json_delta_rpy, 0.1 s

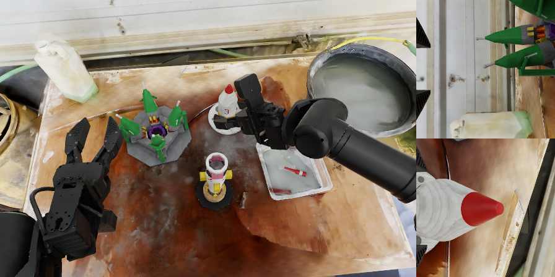R 589 -97 47, 60 36 -71, 50 -86 -1, 80. L 452 206 252, 97 0 -25, 1 100 0, 48. Camera 155 -5 761, 44 -3 -90, -7 -100 0

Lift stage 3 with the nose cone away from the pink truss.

{"right": {"position": {"x": -5.3, "y": -3.2, "z": 12.4}, "rotation": {"roll": 0.0, "pitch": -0.2, "yaw": 0.0}, "grip": 0.75}, "left": {"grip": 0.45}}
